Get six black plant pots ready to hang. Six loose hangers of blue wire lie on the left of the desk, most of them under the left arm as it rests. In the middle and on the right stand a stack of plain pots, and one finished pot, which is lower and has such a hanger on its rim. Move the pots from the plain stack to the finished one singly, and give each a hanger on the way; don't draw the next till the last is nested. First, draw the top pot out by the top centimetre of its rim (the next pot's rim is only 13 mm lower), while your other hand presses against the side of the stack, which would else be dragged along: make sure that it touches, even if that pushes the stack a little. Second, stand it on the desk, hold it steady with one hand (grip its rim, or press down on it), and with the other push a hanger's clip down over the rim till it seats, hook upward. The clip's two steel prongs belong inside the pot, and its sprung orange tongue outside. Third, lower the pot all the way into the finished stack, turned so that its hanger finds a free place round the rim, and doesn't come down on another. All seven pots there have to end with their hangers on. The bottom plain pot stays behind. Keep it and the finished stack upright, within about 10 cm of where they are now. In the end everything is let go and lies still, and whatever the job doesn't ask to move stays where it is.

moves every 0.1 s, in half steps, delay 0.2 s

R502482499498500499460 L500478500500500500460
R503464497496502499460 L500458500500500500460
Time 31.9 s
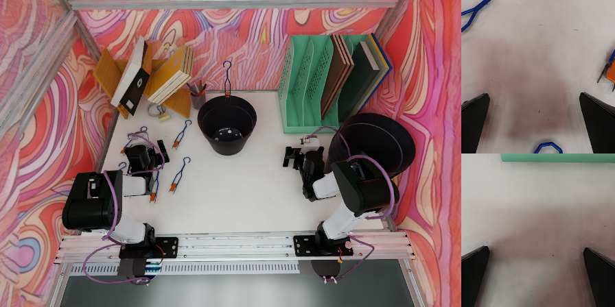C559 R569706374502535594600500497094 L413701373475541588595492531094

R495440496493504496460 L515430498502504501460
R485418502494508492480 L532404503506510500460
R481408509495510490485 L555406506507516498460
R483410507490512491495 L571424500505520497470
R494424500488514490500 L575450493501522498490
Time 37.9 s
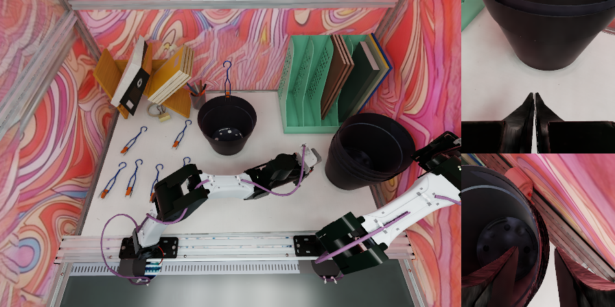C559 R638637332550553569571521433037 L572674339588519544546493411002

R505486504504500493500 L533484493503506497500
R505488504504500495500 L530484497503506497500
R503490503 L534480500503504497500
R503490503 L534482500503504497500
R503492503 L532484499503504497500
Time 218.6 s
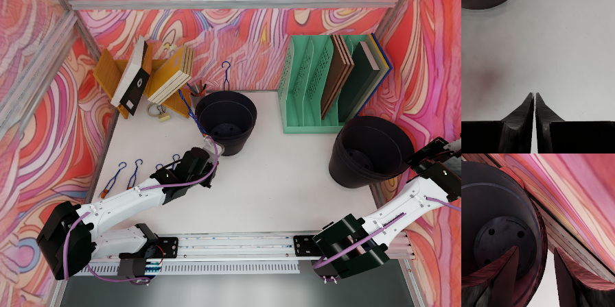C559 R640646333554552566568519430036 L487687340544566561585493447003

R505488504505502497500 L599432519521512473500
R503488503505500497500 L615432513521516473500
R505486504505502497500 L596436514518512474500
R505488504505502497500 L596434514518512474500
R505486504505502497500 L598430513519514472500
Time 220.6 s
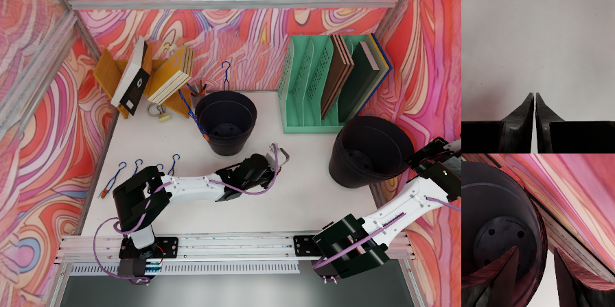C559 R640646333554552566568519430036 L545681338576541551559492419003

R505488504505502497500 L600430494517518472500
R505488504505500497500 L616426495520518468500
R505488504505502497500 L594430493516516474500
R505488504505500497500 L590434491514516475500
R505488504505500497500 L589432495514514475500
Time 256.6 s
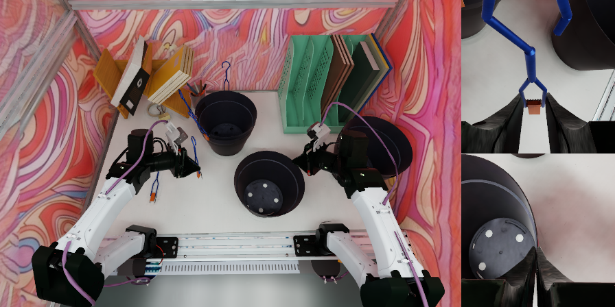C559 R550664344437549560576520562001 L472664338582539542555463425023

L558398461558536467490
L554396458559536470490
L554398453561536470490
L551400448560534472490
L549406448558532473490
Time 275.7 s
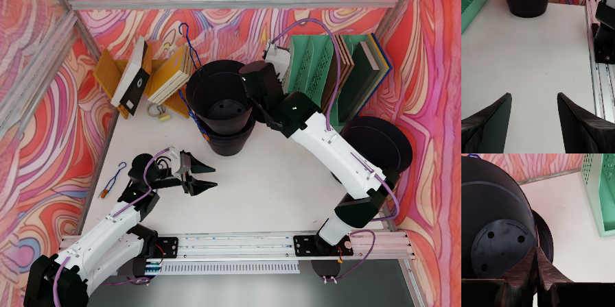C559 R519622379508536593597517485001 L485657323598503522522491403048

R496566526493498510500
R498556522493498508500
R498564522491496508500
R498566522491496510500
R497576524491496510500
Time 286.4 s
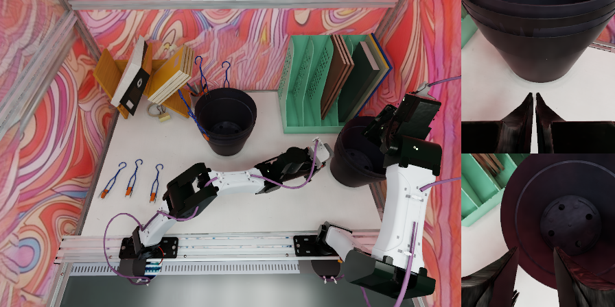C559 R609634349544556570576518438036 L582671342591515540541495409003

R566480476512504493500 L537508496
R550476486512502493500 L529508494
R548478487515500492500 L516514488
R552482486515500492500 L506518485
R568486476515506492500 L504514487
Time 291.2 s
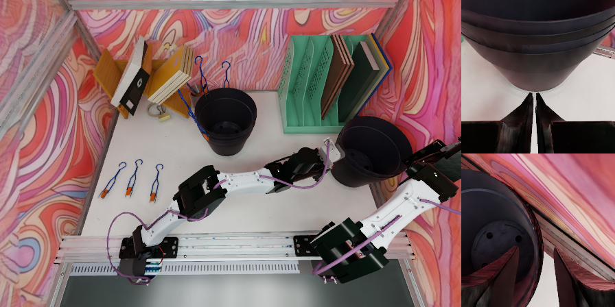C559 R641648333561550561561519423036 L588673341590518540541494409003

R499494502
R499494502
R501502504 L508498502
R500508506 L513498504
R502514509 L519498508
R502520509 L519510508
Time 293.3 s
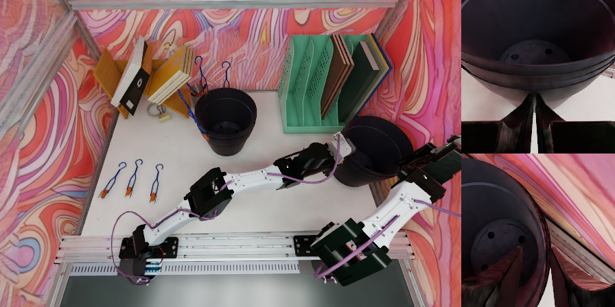C559 R641654336560549563562520424029 L596669345590514540541494409003

R501504498 L498520499498500506500
R501506498 L498520499498500506500
R501504498 L498520499498500506500
R501504498 L498520499498500506500
R501504498 L498520499498500506500
R501504498 L498520499498500506500
R501504498 L498520499498500506500
R501504498 L498520499498500506500
R501504498 L498516499
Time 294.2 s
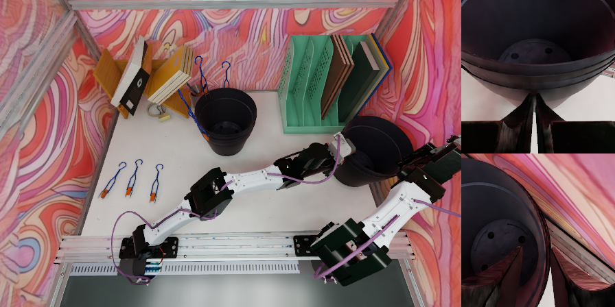C559 R641654336560549563562520424029 L596670345590515540541494409003

R501504498 L498508499
hold
hold
hold
hold
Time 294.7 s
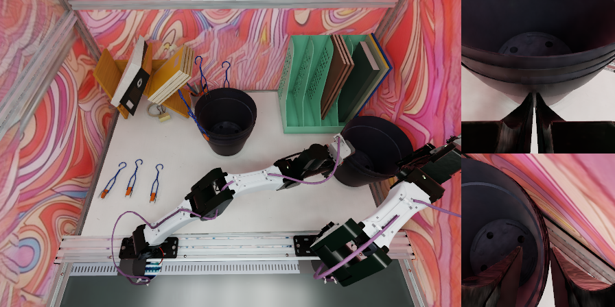C559 R641655335561549562561520423029 L596672345590517540541494409003

hold
L500496500
hold
L500496500
L499496502
L499496502
L499496502
L500496500
R500500500500500500472 L502496501
R500500500500500500472 L506496502
R500500500500500500483 L506494502
L504498501
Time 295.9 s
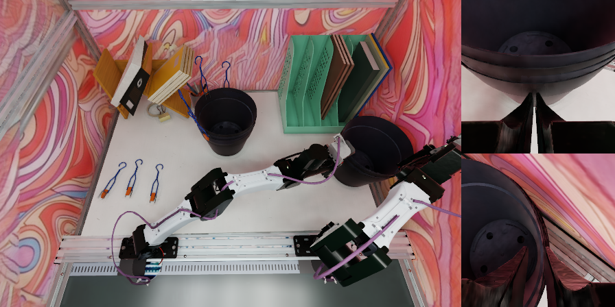C559 R641655335562549561560519423002 L596672345590517540541494409003

L502506501
L502508501
L502508501
L501508502
L501508502
L502508501
L502508501
L502506501
L501506502
L502506501
L502508501
L502508501
L502506501
L502506501
L502504501
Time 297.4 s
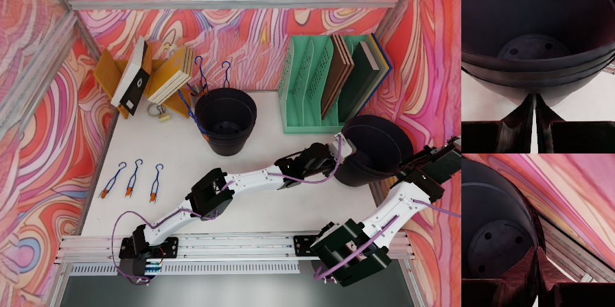C559 R641655335562549561560520423002 L597671345590517540541494409003

L500504500
L499504502
L499504502
L499504502
L502504501
L502504501
L502504501
L500504500
L500504500
L500504500
L502504501
L502504501
R498492499 L502504501
R498484499
R496470499
R496456499499500502499 L502502501
R496438501 L504500501
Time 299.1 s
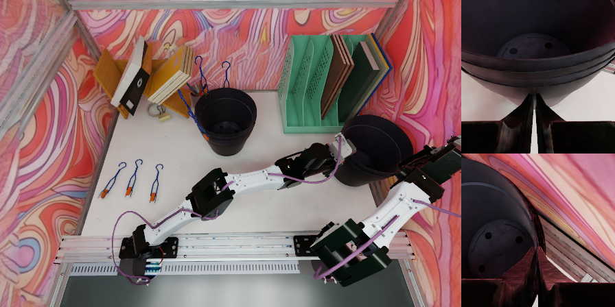C559 R641654335562549561561520423002 L597672345590517540541494409003

R498424501
R494410500505498497499 L502498501
R490402497506498493499 L502496499
R490396493507498492499 L502494499
R489392488507500490499 L502494501
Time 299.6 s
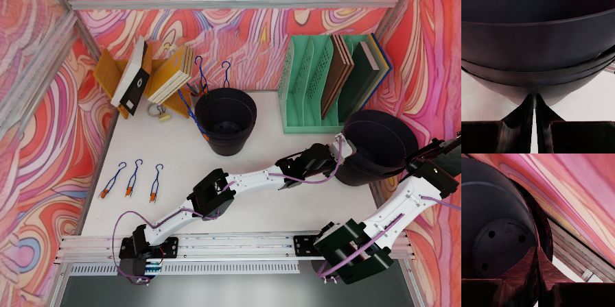C559 R639643335560550563562521424002 L597673345590517540542494409003

R493418488507502492499 L500496500
R494420486507502492499 L500496500
R494420484507504492499
R495406482508504488499 L500496500
R495400482510504486499 L501496502
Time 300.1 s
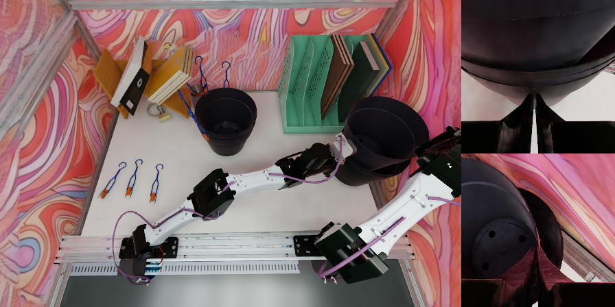C559 R636630335559546567565522427002 L598673345590517540542494409003

R499412483510506486499 L481496494
R501424484509508490499 L460498486
R502436486507508492499 L433500474498498501500
R502442486509508492499 L415468469
R506454487507508492499 L440412478505498485500
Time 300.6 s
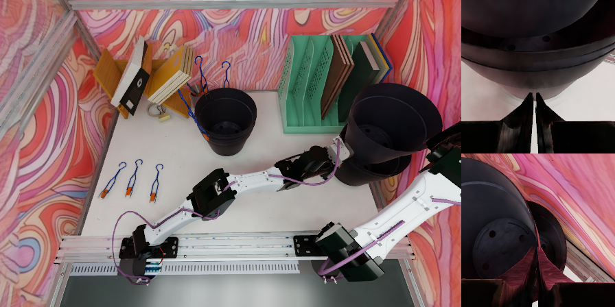C559 R634616334560539570567523429002 L593684343588526539542495409003

R502458488506506493499 L442376485504494480500
R498454487508506494499 L437378487501492484500
R495448488508504494499 L420414482496490493500
R488446490510504495499 L409440483491488502500
R484446491509502497499 L405458482487486509500
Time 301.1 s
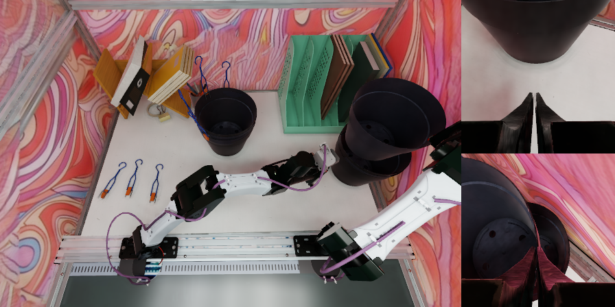C559 R632612334559537571568524431002 L580679339587528540543495410003

R478450491509500498499 L397470482483486514500
R483458493507500498499 L417476486484488512500
R475460494507498498499 L412480488483486514500
R467462499507494498499 L402486492483482516500
R456458501507492498499 L384498488479480523500
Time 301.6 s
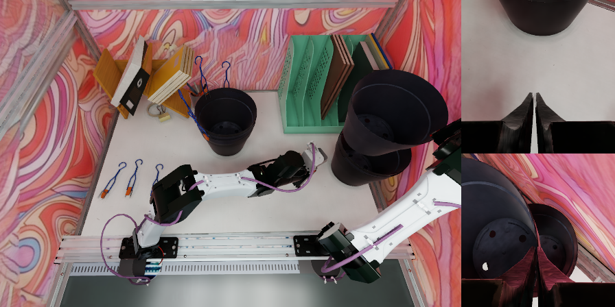C559 R628606333557536574569527433002 L568675335583537542548492413003

R467460499507494498499 L404494492482482518500
R459464498507492498499 L404488494483482516500
R452470498506490500499 L398496491482482518500
R439472503506486502499 L381508487479480523500
R450470500506488500499 L401504489482482518500
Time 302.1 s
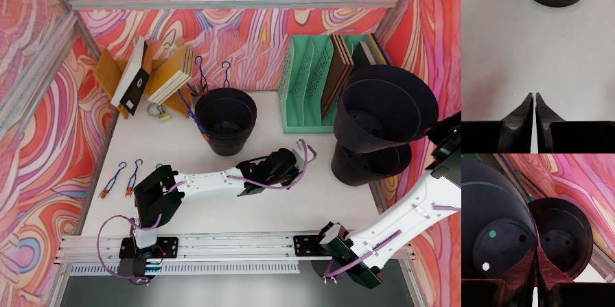C559 R620603334550536579574530440002 L554675334575550544556490418003

R451472498509488498499 L399500489483482516540
R448478499508486500499 L395504488482482518540
R438484505506482500499 L380510483479480521540
R451486504506486500499 L399506489484482518517
R455496505504486499499 L398506486485480516512
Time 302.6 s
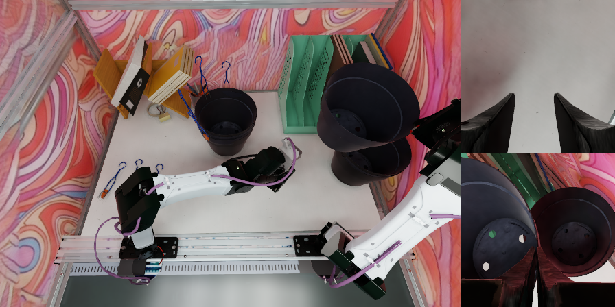C559 R607602336537536586581533452002 L539676332565562544563489423045

R457506506502484499499 L394510483482480518500
R449518510500480500499 L379516480479478521500
R466512511501486498499 L398512486484482518500
R471524512499486496499 L398510486485482516500
R473536513498486491499 L393514481482482518500
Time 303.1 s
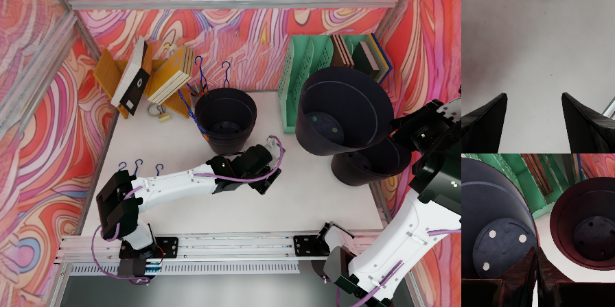C559 R594604337520536591588535467002 L525676331555571544571489431057

R464548514499482489499 L378520476480480519500
R480528513502488486499 L397514480483482516500
R491528516505492483499 L398512478481484513500
R495532517506494481499 L399514476481484515500
R486552519504490480499 L383522471476482518500
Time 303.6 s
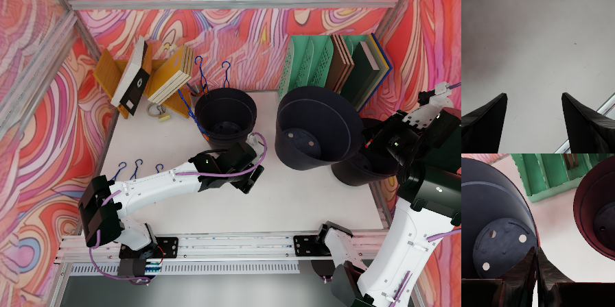C559 R585615338505541591592535479002 L511676330545578544578489438057

R493532517506492481499 L402520471479484515500
R501528517508496481499 L401518468479486515500
R503528520510496482499 L397520467477486514500
R494544519508494481499 L384524468475484515500
R499530516507496483499 L403520469480486513500
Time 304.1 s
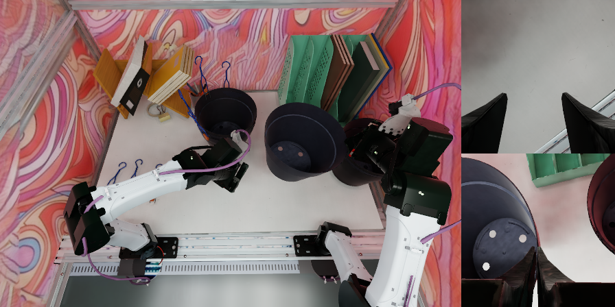C559 R579628339497545589595530488002 L496677330536584541584490446057

R503526518509498484499 L403518467477488514500
R509522519511500484499 L402520465475488513500
R503536518511498484499 L387524466472484517500
R506522516510500486499 L405522468477490514500
R507520517510502486499 L406520466475492515500
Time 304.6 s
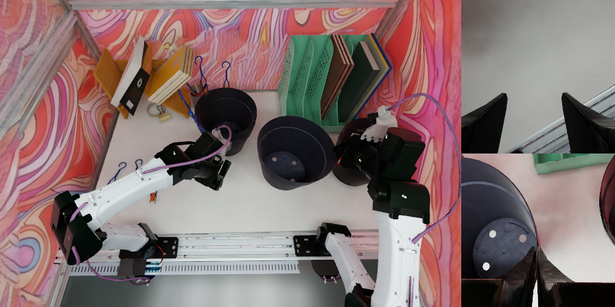C559 R574640339491548587596526496002 L480677331526590536590490458057

R511516520512504487499 L403520467473492515500
R509528519510502488499 L388520471470488518500
R512518516510504488499 L413516470475492513500
R516514517512504489499 L417510469473494513500
R514512517512504489499 L418506475471492512500
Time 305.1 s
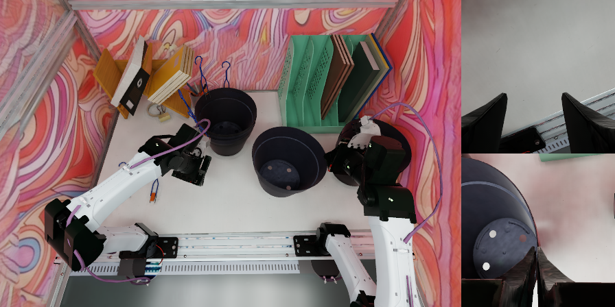C559 R572650339488551585597525499002 L464679332515595528595493471057

R514518517511504491499 L411504482469488512500
R512520514509504490499 L404504494467484513500
R514518515509506490499 L408506493465486513500
R514510515511506491499 L416504489466488511500
R518506516511506491499 L416506489464486510500
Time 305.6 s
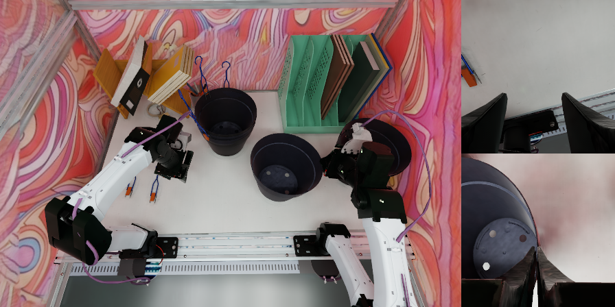C559 R571657339487552584597524501002 L448680335506598516599497484057

R520502516511508493499 L416508489464486510500
R521498515511508493499 L424508490466486509500
R516492515511506493499 L422520487468484509500
R516486515511506493499 L425526484470486510500
R516482515511506491499 L436524483474488509500
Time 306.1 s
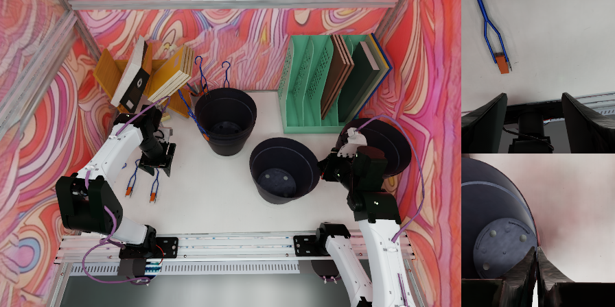C559 R571661339486553584597523501002 L433683340500600501600500498057

R516482515511506493499 L449528483477490508500
R518484516511506493499 L463528483482494505500
R519484514511508493499 L472528483486496504500
R516484515511506493499 L474528482489496503500
R517484513511506493499 L481520480489498503500
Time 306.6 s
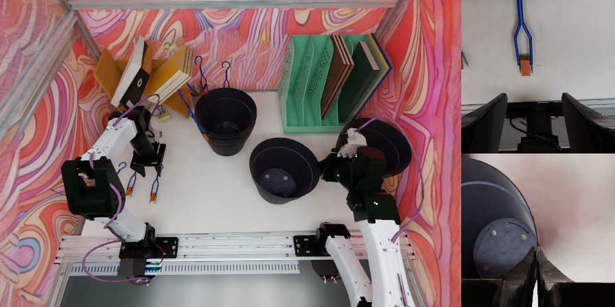C559 R571661339487552584597523501002 L423689342497600491600503506057

R519484514511508493499 L488522476489500501500
R517484513511506493499 L493524469487502500500
R517484513511506493499 L495528467487502500500
R517486513511506493499 L494530465485502500500
R517486513511506493499 L494530465485500500500
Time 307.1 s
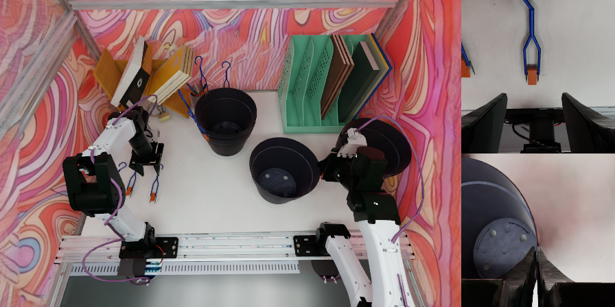C559 R571661339487552584597523501002 L422692344496600493600504507057

R517486513511506493499 L494530465487500500500
R516484515511506493499 L496524463487500500500
R516484515511506493499 L496518463487500500500
R517484513509506492499 L496512465487500500500
R516488511506506493499 L496510463487500500500
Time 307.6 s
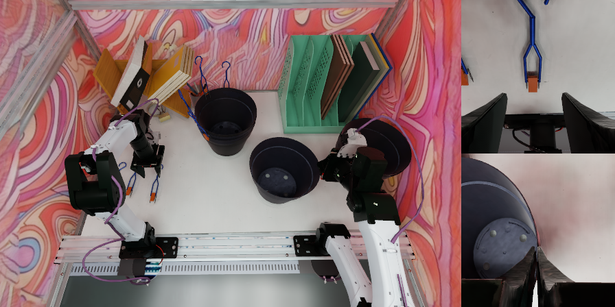C559 R571661340487551585597523502002 L421695344496600493600504508057

R516490509506508493499 L497510462485500500500
R516490509506508493499 L497510462485500500500
R516490509506508493499 L497510462485500502500
R516488509506506495499 L497510462485500502500
R514488508506506495499 L497510462485500500500
R514490510506506495499 L497508462485500500500
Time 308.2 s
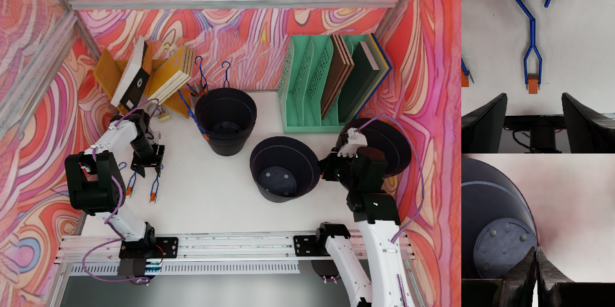C559 R571660340487551585597522502002 L421695344496600493600504508057

R514488510506506495499 L497508462485500500500
R514490510506506495499 L497508462485500500500
R514488510506506495499 L497508462485500500500
R514488510506506495499 L497508462485500500500
R514488510506506495499 L498508464487500500500
R514488510506506495499 L498504472489500501500
R514490510506506495499 L499500481494502500500
R512490508506506495499 L499496489
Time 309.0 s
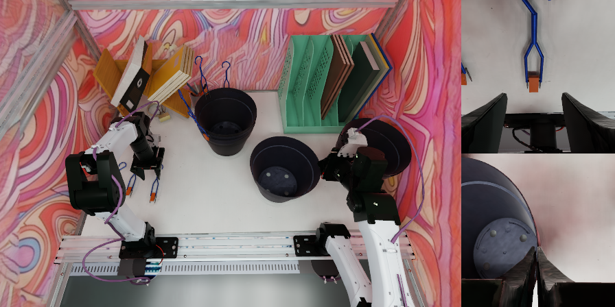C559 R571660340487550585597522501002 L421697341496599489600505508057

R510492507506504495499 L499496489
R509494505503504497499 L499496489
R507494504 L499496489
R507494504 L501496490
R507494504 L501496490
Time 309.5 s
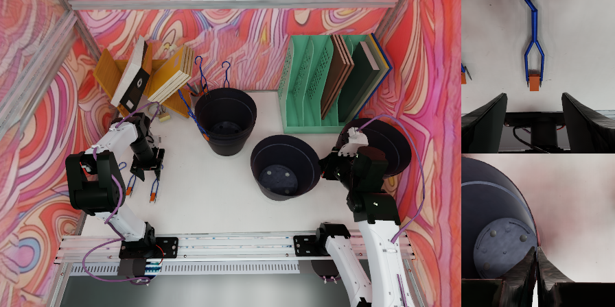C559 R572660341488549586598521501002 L421697341496599489600505507057

R507496504 L500498492
R507496504 L500498494
R507496504 L500498494
R507496504 L499496496
R507496504 L501496496
R505496504 L501496496
R506496502 L501496496
